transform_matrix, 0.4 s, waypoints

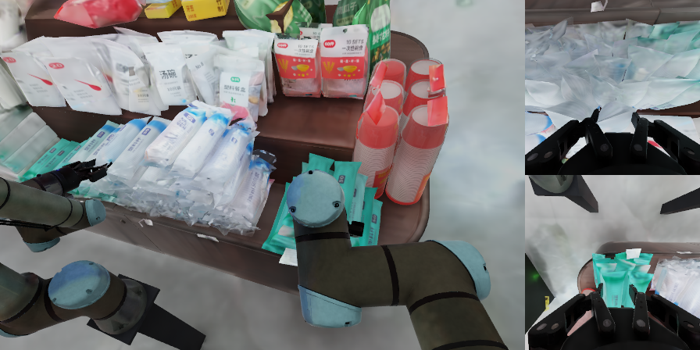R 292 -174 346, 37 1 -93, -1 100 0, 56. L 362 629 298, 89 -3 -45, 3 100 0, 67. Camera -30 -231 952, 55 33 -77, 34 -93 -16
right matrix: -0.928 -0.011 0.372 0.292 -0.010 1.000 0.005 -0.174 -0.372 0.001 -0.928 0.346; gripper: 0.056
left matrix: -0.452 0.030 0.891 0.362 0.015 1.000 -0.026 0.629 -0.892 0.002 -0.453 0.298; gripper: 0.067

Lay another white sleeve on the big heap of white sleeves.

right matrix: -0.928 -0.010 0.372 0.292 -0.009 1.000 0.005 -0.174 -0.372 0.001 -0.928 0.346; gripper: 0.055
left matrix: -0.452 0.030 0.891 0.362 0.015 1.000 -0.026 0.629 -0.892 0.002 -0.453 0.299; gripper: 0.080
